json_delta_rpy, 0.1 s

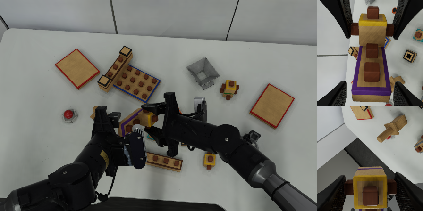R 301 34 241, 38 77 -51, -69 -13 -71, 53. L 263 102 265, 73 -13 -67, -68 -13 -72, 51. Camera 28 -14 943, 40 4 -92, 9 -100 0

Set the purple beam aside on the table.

{"right": {"grip": 0.12}, "left": {"position": {"x": 1.4, "y": -3.1, "z": -0.7}, "rotation": {"roll": -0.1, "pitch": 0.1, "yaw": 0.0}, "grip": 0.52}}
